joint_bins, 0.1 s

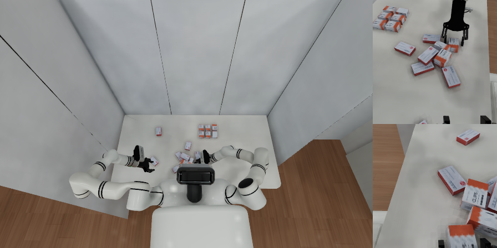R joints 44 92 -154 -70 -74 -36 107, 273 -33 25, -5 58 -81, 100 8 0, 57. L joints -9 -47 127 96 55 51 -94, 241 267 159, 11 -54 -84, -98 -21 0, 50. Camera -159 16 1396, 50 2 -87, -1 -100 -2

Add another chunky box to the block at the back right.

128 128 128 127 127 129 129 92 128 128 128 128 128 128 128 216
